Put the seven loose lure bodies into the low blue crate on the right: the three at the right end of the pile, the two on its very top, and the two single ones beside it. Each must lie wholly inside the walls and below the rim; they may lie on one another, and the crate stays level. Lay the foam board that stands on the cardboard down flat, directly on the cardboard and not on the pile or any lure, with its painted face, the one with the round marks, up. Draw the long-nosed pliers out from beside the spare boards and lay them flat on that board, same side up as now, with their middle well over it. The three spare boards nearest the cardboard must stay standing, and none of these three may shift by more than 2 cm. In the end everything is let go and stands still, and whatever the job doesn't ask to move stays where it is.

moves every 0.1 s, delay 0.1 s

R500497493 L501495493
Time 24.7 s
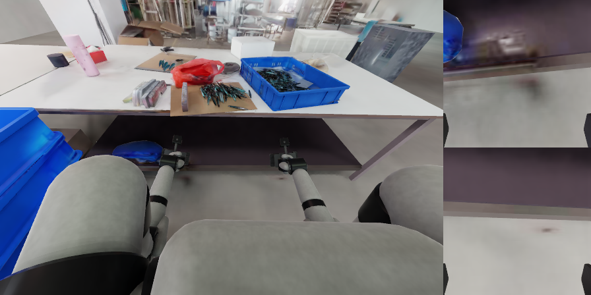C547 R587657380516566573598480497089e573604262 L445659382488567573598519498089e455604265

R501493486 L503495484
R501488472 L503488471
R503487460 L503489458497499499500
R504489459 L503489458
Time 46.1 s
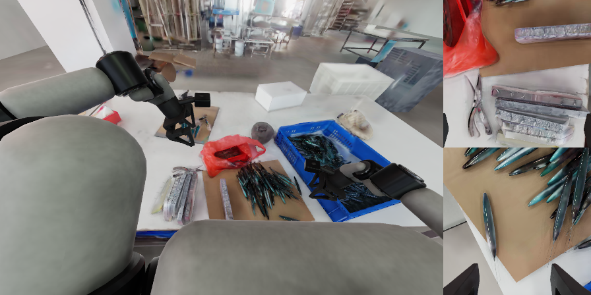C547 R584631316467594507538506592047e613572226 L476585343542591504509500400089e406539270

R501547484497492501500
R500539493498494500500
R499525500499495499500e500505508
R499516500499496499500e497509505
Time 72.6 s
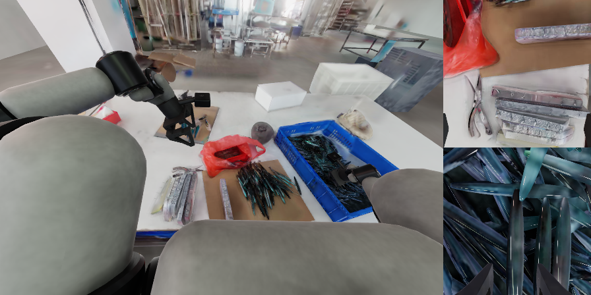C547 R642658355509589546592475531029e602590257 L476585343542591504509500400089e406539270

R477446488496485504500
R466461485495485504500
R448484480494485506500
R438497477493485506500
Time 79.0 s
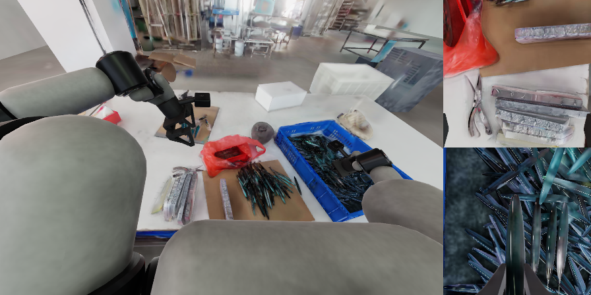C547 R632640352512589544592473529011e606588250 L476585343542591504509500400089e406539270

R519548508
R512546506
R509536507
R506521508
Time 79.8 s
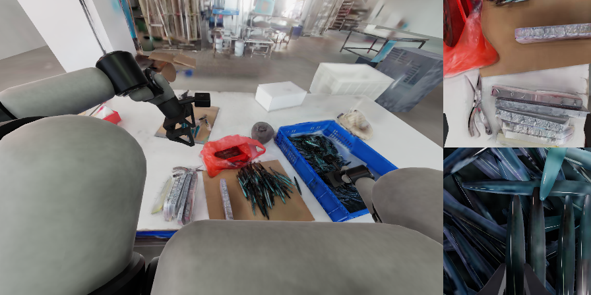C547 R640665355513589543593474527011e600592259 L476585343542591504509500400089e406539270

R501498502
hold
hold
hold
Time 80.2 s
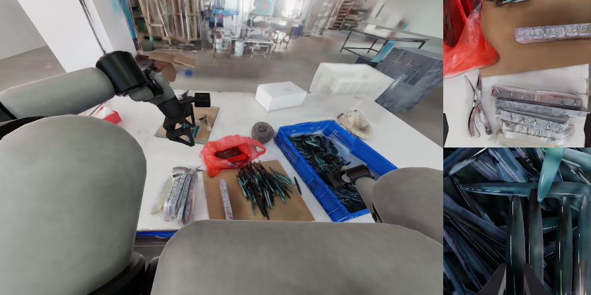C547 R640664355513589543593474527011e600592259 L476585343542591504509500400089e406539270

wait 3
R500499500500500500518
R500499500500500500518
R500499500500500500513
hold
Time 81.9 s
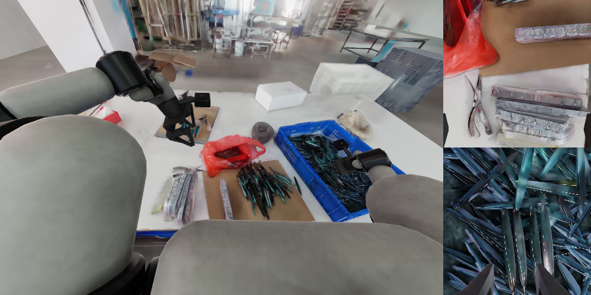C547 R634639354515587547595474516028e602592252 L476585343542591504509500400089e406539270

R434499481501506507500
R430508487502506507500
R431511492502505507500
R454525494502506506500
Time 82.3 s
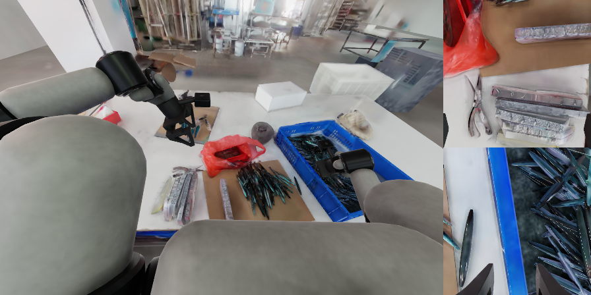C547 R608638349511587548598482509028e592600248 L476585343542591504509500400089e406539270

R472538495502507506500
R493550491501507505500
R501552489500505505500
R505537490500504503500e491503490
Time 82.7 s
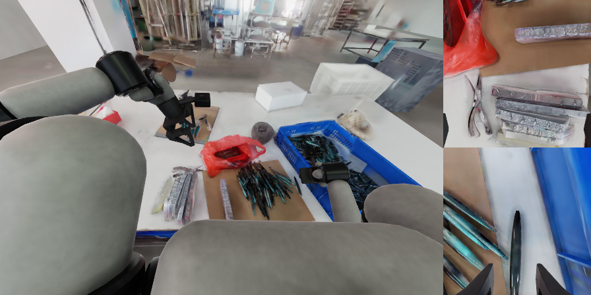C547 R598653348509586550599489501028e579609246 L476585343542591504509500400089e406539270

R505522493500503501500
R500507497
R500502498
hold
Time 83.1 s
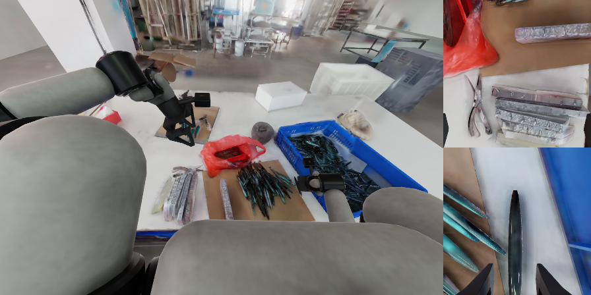C547 R600661346509586550600490498028e577610244 L476585343542591504509500400089e406539270

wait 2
R500503500
R501507502
R503514505499500502500
R503518507
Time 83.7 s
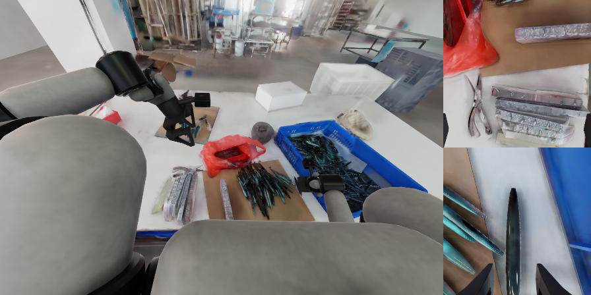C547 R601664346509586549600491498028e577610244 L476585343542591504509500400089e406539270

R500514508
R498511505
R499507502
R500505500
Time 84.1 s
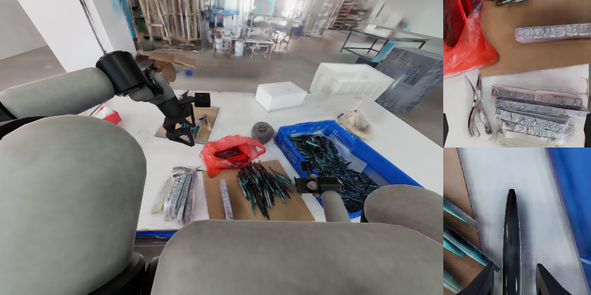C547 R601670347508587549600492498028e576610246 L476585343542591504509500400089e406539270

hold
hold
hold
hold
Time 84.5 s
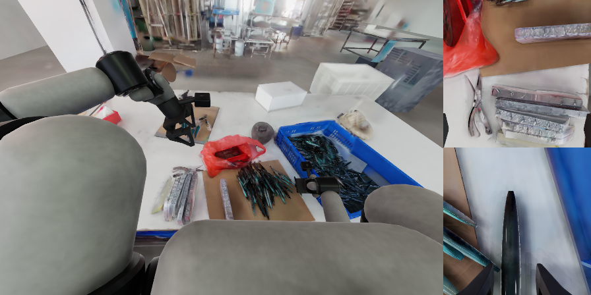C547 R601670348508586550600492498028e576610247 L476585343542591504509500400089e406539270

hold
hold
hold
R499500500499500500480
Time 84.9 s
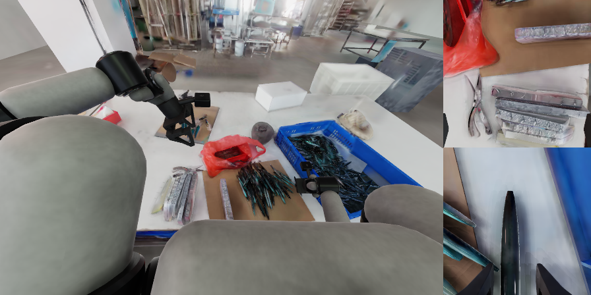C547 R601670348508587549600492498028e576610247 L476585343542591504509500400089e406539270

R500500500499500500480
R500498499500500500489
R501498499
R501497500
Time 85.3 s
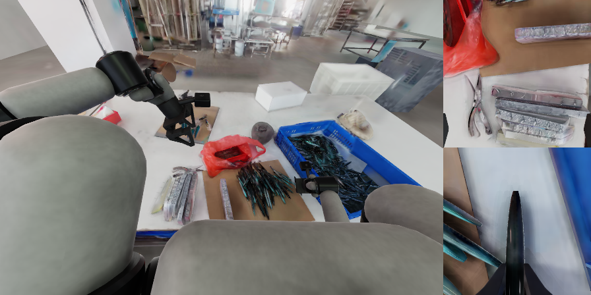C547 R601671348507587549600492498011e576610247 L476585343542591504509500400089e406539270

R501496501
R501496501500500500505
R501496501
R501497501
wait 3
R499490499
R497481499
R496461501
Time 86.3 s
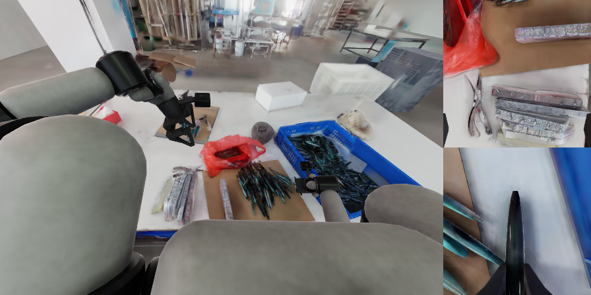C547 R601669348508587548600492498011e577610247 L476585343542591504509500400089e406539270

R495450501501498499500
R495441502502495498500
R496441501502492498500
R506448503501492497500
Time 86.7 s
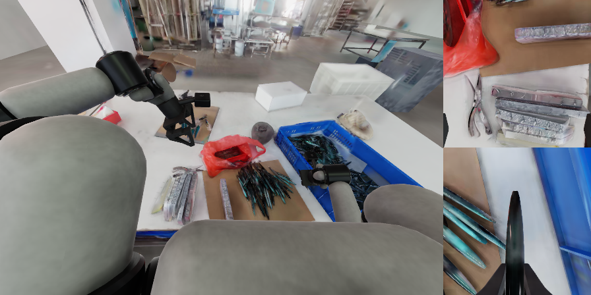C547 R599650347508587549600491501011e581607246 L476585343542591504509500400089e406539270

R516457505501492496500
R534472510501492496500
R546485513501492497500
R558496515500492497500
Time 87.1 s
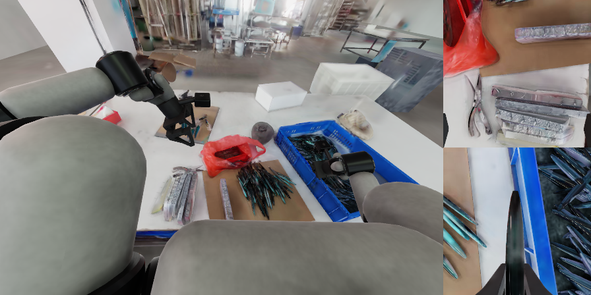C547 R608636349506586551598486511011e593600247 L476585343542591504509500400089e406539270

R561499514500492497500e532467505
R559500515501492496500
R558500515501492496500
R548509513501494497500
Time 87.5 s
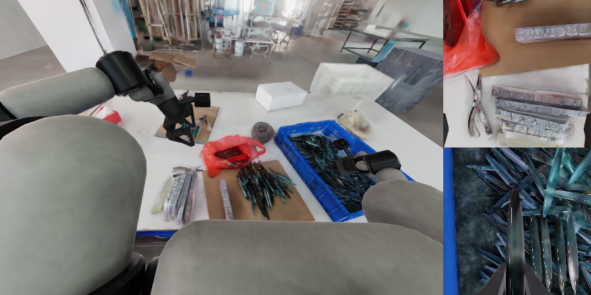C547 R632638354504585552596482521011e604589249 L476585343542591504509500400089e406539270

R541518511500496497500
R527532510
R520540509
R512538509
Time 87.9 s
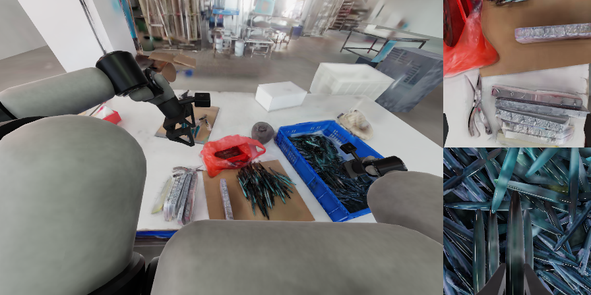C547 R647648357504586551594480526011e606585256 L476585343542591504509500400089e406539270

R508532509
R506518509
R504509508
R502501506
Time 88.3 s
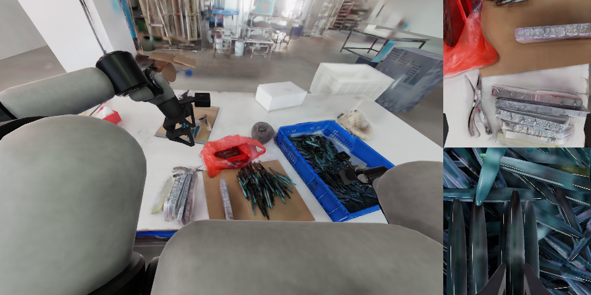C547 R650662358503586551595481526011e603586264 L476585343542591504509500400089e406539270

R501498505
R500498503
R501498502
R501498502
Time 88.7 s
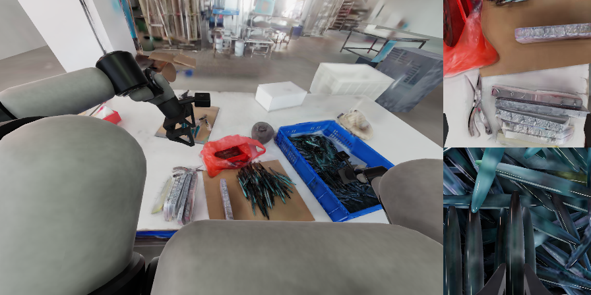C547 R650662359504586552595480526011e602586266 L476585343542591504509500400089e406539270

R501498502
R500498501
hold
hold
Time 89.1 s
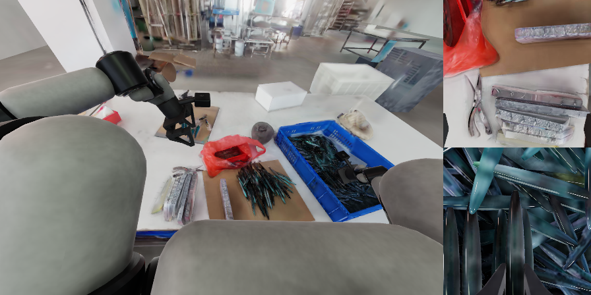C547 R650662359504585552594480526011e602586266 L476585343542591504509500400089e406539270

R500499500500500500518
R500499500500500500518
R500499500500499500513
hold
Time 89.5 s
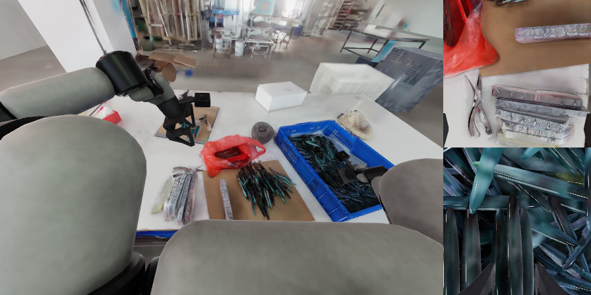C547 R650662360504585552594480526027e602586266 L476585343542591504509500400089e406539270

hold
hold
hold
R497488498
R495477497500500501500
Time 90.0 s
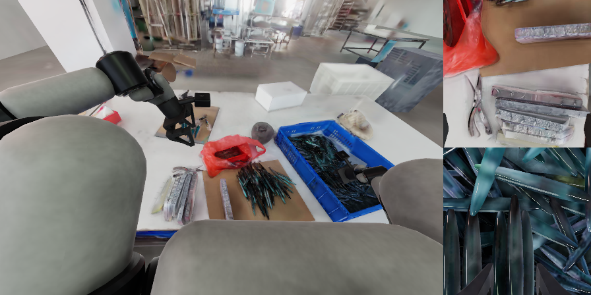C547 R650661360504585552594479527028e603586265 L476585343542591504509500400089e406539270

R489455497500499503500
R486446491499499504500
R471453488499498503500
R460467485498498503500
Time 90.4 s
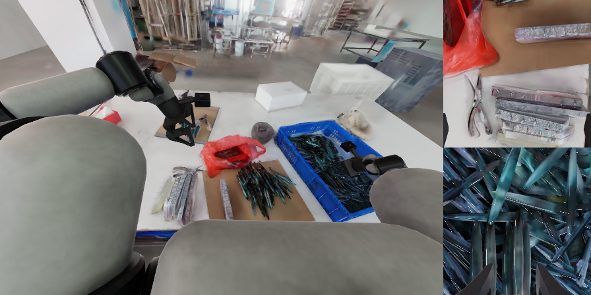C547 R646642359502585553594481527028e607584256 L476585343542591504509500400089e406539270

R442490480497498505500
R435502477497498505500
R431504481498498505500
R432504483498499505500
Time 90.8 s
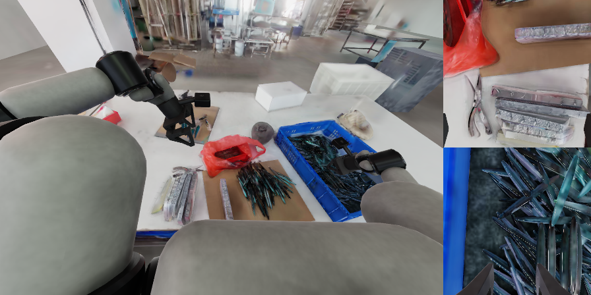C547 R624636353497586551594486530028e606587247 L476585343542591504509500400089e406539270

R433503488499499504500
R430505491499499505500
R430506493499499505500
R431504496500499504500
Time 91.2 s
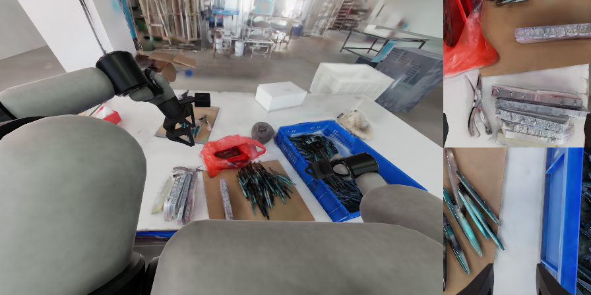C547 R596639348491587548594492532028e599595245 L476585343542591504509500400089e406539270

R432502498500499503500
R434499500501499503500
R439503502501499503500e475514511
R442510502501500504500e475512510
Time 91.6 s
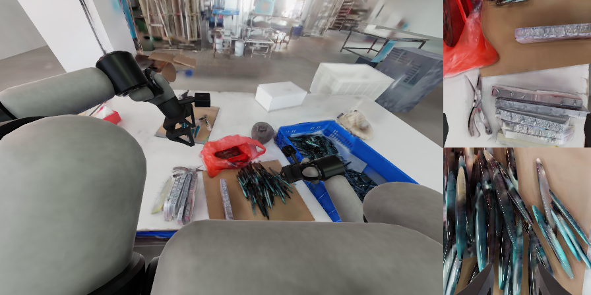C547 R568643346486587547594496535028e589603247 L476585343542591504509500400089e406539270

R463522504499500504500
R483531507499500503500
R499525508
R499516506500500500500
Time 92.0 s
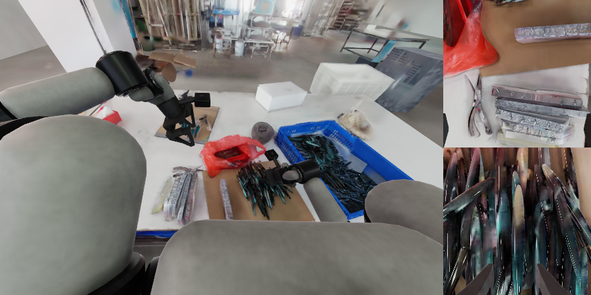C547 R555653347482587545594501535028e583606249 L476585343542591504509500400089e406539270

R500505505
R501500503
R501498501
R501498501
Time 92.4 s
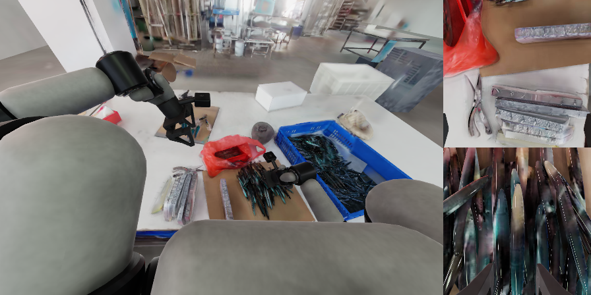C547 R555656348482587545593501536028e583606250 L476585343542591504509500400089e406539270

R501498501
R500498501
R500498501
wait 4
R500502503
R499505505
R498512509
R495517510
R497516508
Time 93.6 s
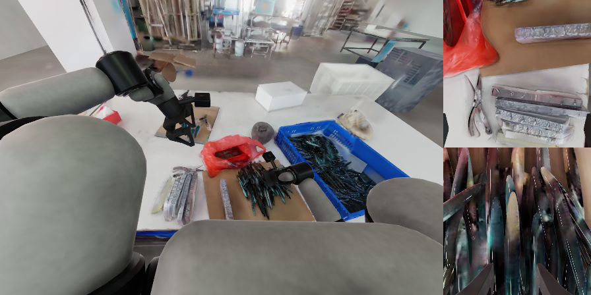C547 R555659351482587546594500535028e582606252 L476585343542591504509500400089e406539270

R498513504
R497508501
R497506499
R497502499
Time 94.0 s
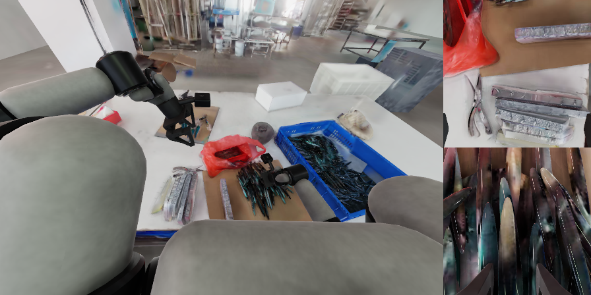C547 R554663353483587546594500535028e581606253 L476585343542591504509500400089e406539270

R498501499
R498501499
R497501499
R498501499
R498500499
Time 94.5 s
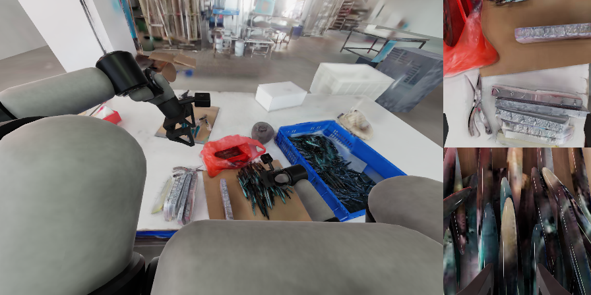C547 R554664353482587546594500535028e581606254 L476585343542591504509500400089e406539270

hold
R500499499500500500480
R500499499500500500480
R500499500500500500489
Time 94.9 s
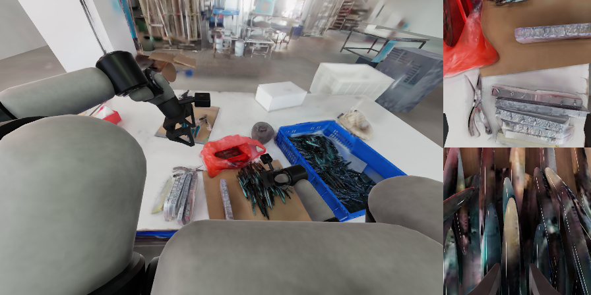C547 R554664353482587546594500535015e581606254 L476585343542591504509500400089e406539270

hold
hold
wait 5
R500490499
R500481498501500499500
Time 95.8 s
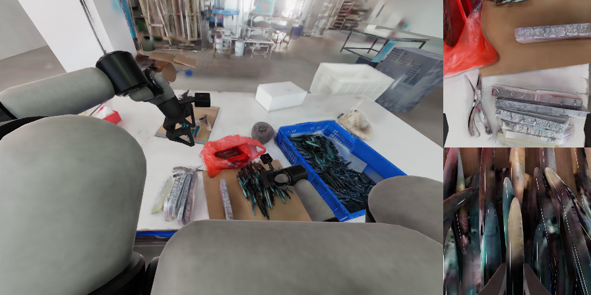C547 R554664353482587546594500535011e581606254 L476585343542591504509500400089e406539270

R504464497501501498500
R510454496501502497500
R527457498502502496500
R539467499502502496500
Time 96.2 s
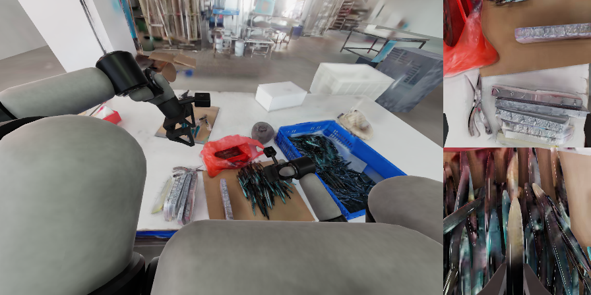C547 R556649353484586548594498534011e583605253 L476585343542591504509500400089e406539270

R556477499501502495500
R558482498500501496500e537475493
R562485499500501496500e538471492
R563486500500501495500
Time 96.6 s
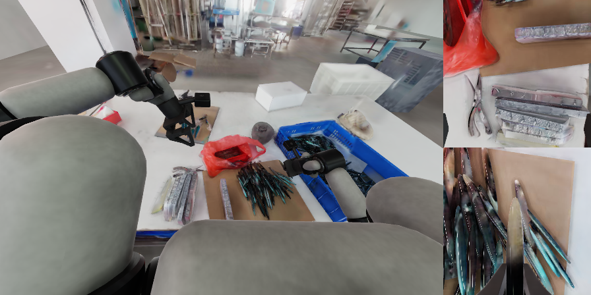C547 R578639353491586551595492531011e594599251 L476585343542591504509500400089e406539270

R565493499499501496500
R562496500499501497500
R564499501500502496500
R563500503500501497500
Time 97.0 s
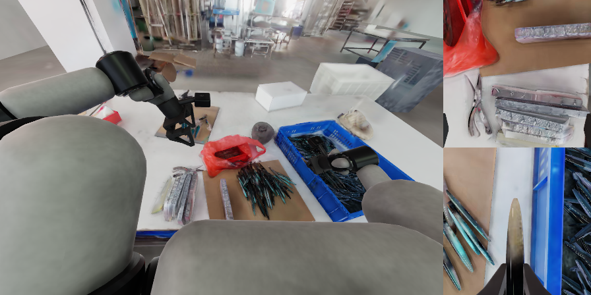C547 R604635354497585552595486529011e605589249 L476585343542591504509500400089e406539270

R562504503500501497500
R562503503500502496500
R552511504500502496500
R545519505500501497500
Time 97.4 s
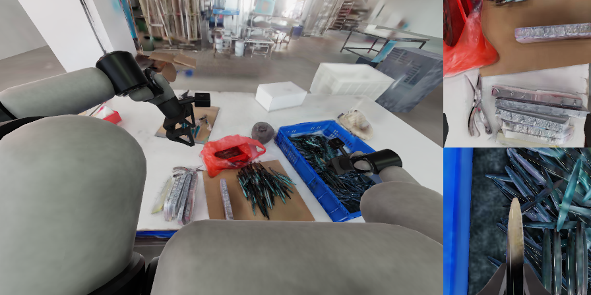C547 R627638355501585552595482527011e609583249 L476585343542591504509500400089e406539270

R530531507
R523539507
R513538508
R509534507
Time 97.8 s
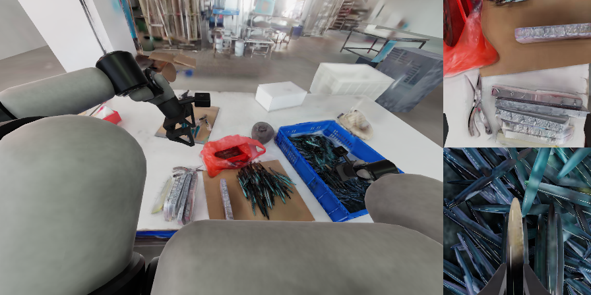C547 R640653356503586551594480528011e609582254 L476585343542591504509500400089e406539270

R506519508
R504509507
R501502505
R500498503
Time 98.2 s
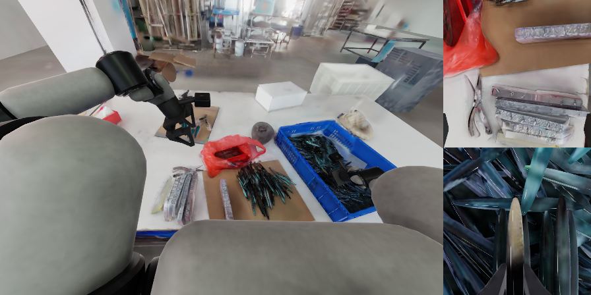C547 R642662357503585552594480527011e606585259 L476585343542591504509500400089e406539270

R500498501
hold
R500499500501501500519
R500498501501500500519
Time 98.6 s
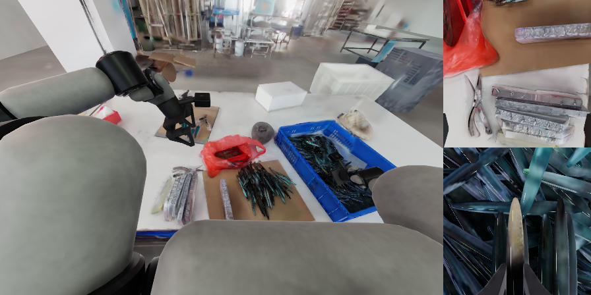C547 R642662358503585552594480527013e605585260 L476585343542591504509500400089e406539270

R501498501500500500514
R501498501
hold
hold
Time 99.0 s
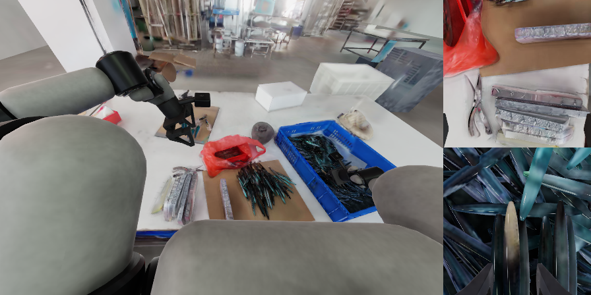C547 R642662358503585553594480527028e605585260 L476585343542591504509500400089e406539270

hold
R498489499500499500500
R495478498500497500500
R490457497501492500500
R488447491500490500500
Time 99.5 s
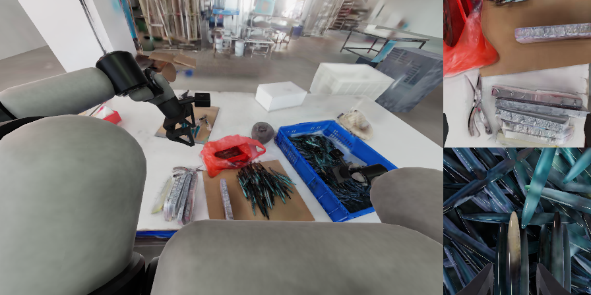C547 R640655359501584554593480530028e607583257 L476585343542591504509500400089e406539270

R476455486499488499500
R466468484498488500500
R450490480496488501500
R443502478496488501500
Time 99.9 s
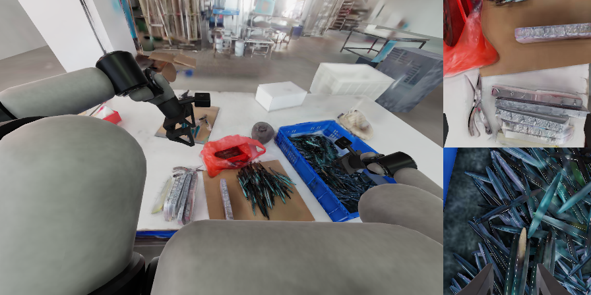C547 R631635357495583555587477543028e613576247 L476585343542591504509500400089e406539270

R438506482497484501500
R442505487497480499500
R445503495496473497500
R444503500496468496500
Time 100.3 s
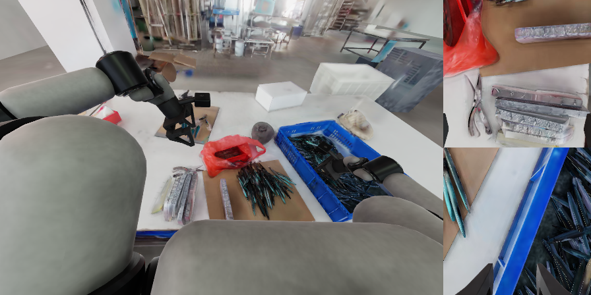C547 R607638351482585549575480563028e614575243 L476585343542591504509500400089e406539270

R447500503496467495500
R450493508498467494500
R451491511498467494500
R451491513498467495500
